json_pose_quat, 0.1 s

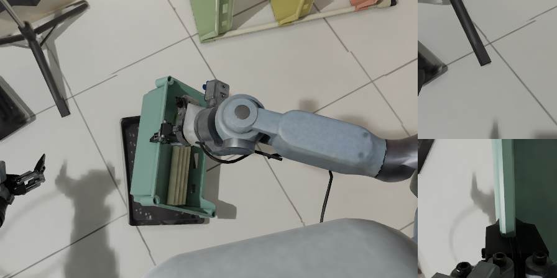R 402 96 250, 22 61 -76, -22 -73 -65, 2. L 427 386 272, 80 -22 -55, -26 -96 0, 101. Camera 103 26 1204, 28 -6 -96, -21 -98 0
{"right": {"position": [0.402, 0.096, 0.250], "rotation": [0.340, -0.927, 0.144, -0.067], "gripper": 0.002}, "left": {"position": [0.427, 0.386, 0.272], "rotation": [0.064, 0.874, -0.116, 0.468], "gripper": 0.101}}

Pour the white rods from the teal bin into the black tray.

{"right": {"position": [0.397, 0.149, 0.255], "rotation": [0.394, -0.915, 0.073, -0.044], "gripper": 0.000}}
